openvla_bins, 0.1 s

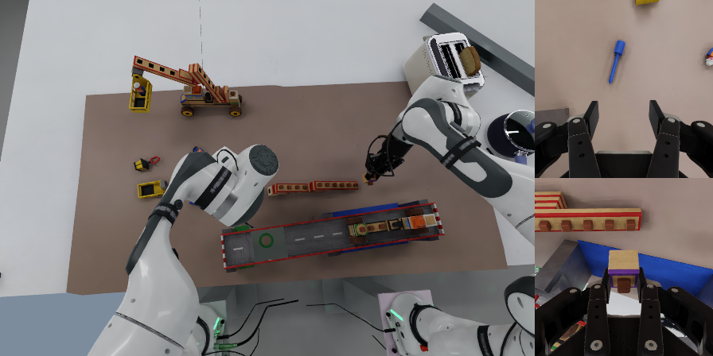R 358 -6 838, -26 70 67, 94 1 35, 31. L -150 45 797, -42 24 87, -3 -97 25, 57. Camera 934, 1 -23 -97

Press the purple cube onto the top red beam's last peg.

128 129 133 128 128 128 0 128 128 128 129 128 129 167
